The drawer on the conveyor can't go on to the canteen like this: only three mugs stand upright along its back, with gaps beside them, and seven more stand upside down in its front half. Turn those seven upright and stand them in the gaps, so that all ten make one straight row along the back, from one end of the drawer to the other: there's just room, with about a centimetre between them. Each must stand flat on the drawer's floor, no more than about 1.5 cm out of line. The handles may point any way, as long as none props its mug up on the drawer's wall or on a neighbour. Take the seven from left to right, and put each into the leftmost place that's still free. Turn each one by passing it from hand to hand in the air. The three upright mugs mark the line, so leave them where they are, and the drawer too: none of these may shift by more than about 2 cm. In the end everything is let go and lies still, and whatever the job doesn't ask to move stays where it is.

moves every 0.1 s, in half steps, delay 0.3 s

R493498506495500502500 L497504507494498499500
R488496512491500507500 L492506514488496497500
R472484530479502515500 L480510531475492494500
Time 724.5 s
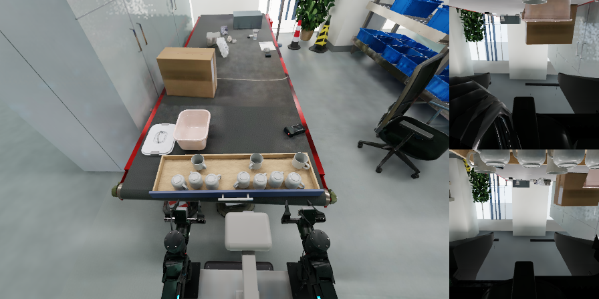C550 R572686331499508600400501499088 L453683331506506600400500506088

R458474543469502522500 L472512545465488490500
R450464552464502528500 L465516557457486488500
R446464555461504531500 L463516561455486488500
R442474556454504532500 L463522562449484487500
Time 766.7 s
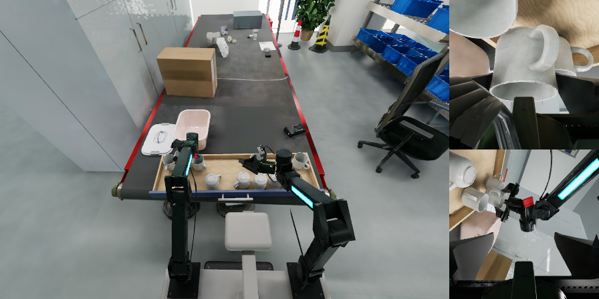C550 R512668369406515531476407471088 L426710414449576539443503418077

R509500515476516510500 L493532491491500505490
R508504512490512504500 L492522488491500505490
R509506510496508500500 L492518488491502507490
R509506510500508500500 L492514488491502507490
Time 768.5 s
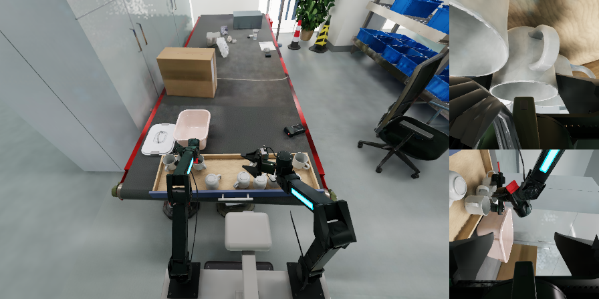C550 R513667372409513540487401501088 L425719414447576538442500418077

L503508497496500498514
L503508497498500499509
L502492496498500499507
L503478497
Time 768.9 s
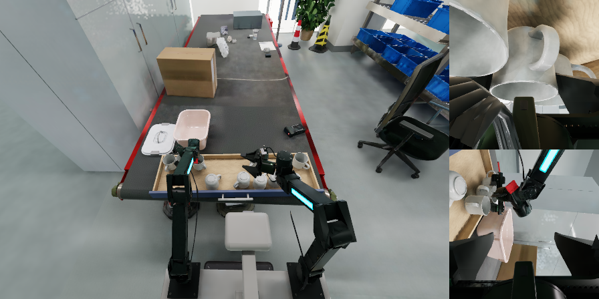C550 R513667372409513540487401501088 L425719414446575538442500418077

L512452492494512498500
L520430489492522499500
L541434480483546499500
L557458468471566501500
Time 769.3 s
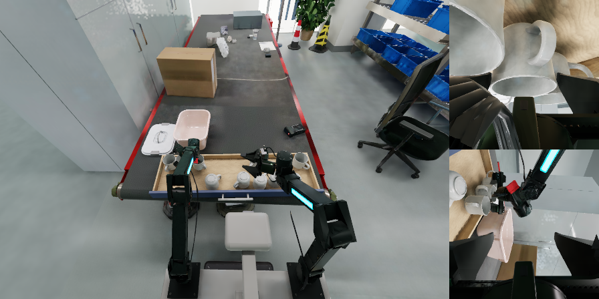C550 R513667372409513540487401501088 L425716412446575537442497419085

L572488459464586504500
L577502457463596506500
L579506457463600506500
L581504458464600504500
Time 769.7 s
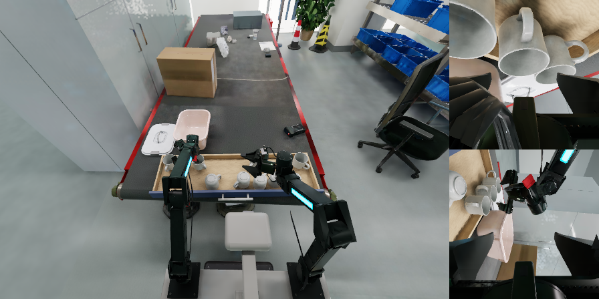C550 R513667372409513540487401501088 L433706407458580542418486445085

L582506455462600503500
L582508450459600504500
L582508446459600504500
L580504445462600503500
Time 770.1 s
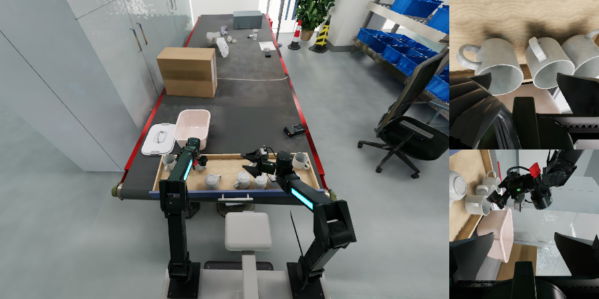C550 R513667372409513540487401501088 L444707400477588541403476499085

L581506443460600503500
L581510441458600502500
L577508441460592503500
L570506443462584501500
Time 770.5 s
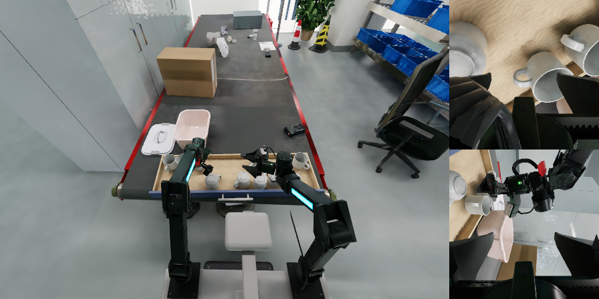C550 R513667372409513540487401501088 L457708391493596527423478560085

L551504456472560499500
L536504465478540495500
L519500480488520493500
L513500486492508492500
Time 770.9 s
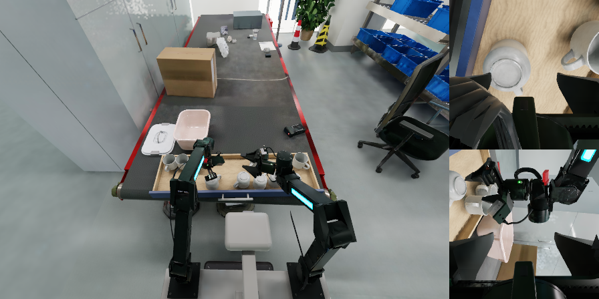C550 R513667372409513540487401501088 L469709383497600507467492594085

L513498490495502491500
L513498490495500491500
L513498490495500491500
L512498492495500491500
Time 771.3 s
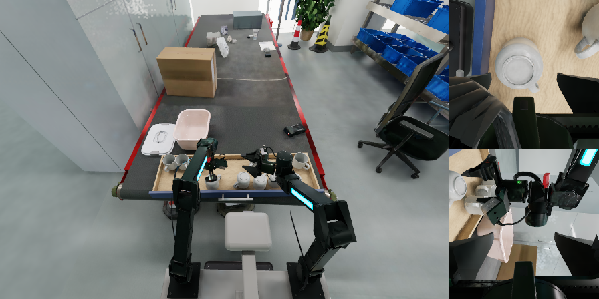C550 R513667372409513540487401501088 L471709381496600502480497598085

L509500495498500495500
L505500498
hold
hold
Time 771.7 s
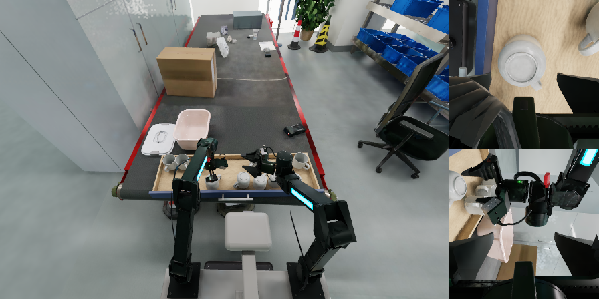C550 R513667372409513540487401501088 L472709380499600501480499598085

hold
hold
L501510498
L501518498
